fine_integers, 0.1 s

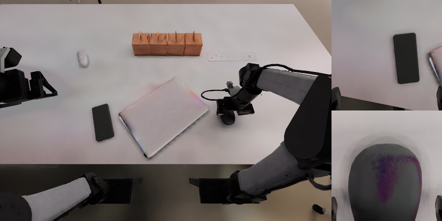R 311 -293 25, -3 0 -100, 0 -100 0, 97. L 253 370 266, 34 4 -94, 25 -97 4, 98. Camera 59 2 583, 43 0 -90, 0 -100 0
31132,-29266,2533,-31370,57,492,9701,25266,37018,26617,30689,3940,5402,9816

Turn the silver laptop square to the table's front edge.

31103,-27862,7297,-30966,692,449,9820,27558,32003,22982,29821,590,5421,9820
